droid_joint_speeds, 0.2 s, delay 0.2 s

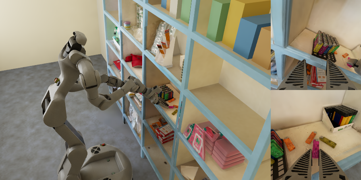R joints -46 16 -19 -93 18 -40 -54, 640 -104 27, 72 -29 -64, -37 -93 0, 22. L joints 77 -7 11 -127 -25 37 22, 538 101 52, 85 -9 -52, 16 -90 41, 66. Base. Camera -183 -1477 1269, 30 77 -56, 93 -37 0

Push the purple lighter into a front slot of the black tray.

[-0.02, -0.24, 0.01, -0.32, 0.11, -0.44, 0.21, 0.90, -0.10, 0.05, 0.06, 0.04, -0.22, 0.00, 0.18, 0.44, 0.000, 0.000, 0.00]
